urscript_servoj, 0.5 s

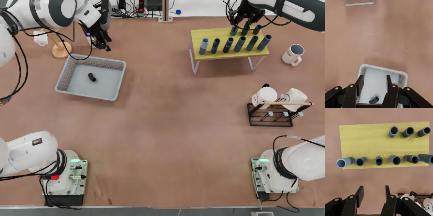R joints 22 2 0 -101 -1 105 20, 536 -307 386, 3 -2 -100, 6 -100 2, 45. L joints 22 -8 -44 -120 -21 118 77, 488 270 344, 0 -26 -97, -100 -2 0, 48. Camera -91 18 1046, 36 1 -93, 0 -100 -1
servoj([0.3926, 0.0428, 0.0038, -1.7679, -0.0109, 1.8272, 0.3516]) # right
rq_move(124) # right
servoj([0.3906, -0.1396, -0.7698, -2.0899, -0.3688, 2.0628, 1.3438]) # left
rq_move(118) # left

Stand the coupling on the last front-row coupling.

servoj([0.3920, 0.0366, -0.0063, -1.7711, 0.0227, 1.8096, 0.3136]) # right
rq_move(125) # right
servoj([0.3906, -0.1406, -0.7698, -2.0899, -0.3688, 2.0628, 1.3438]) # left
rq_move(119) # left
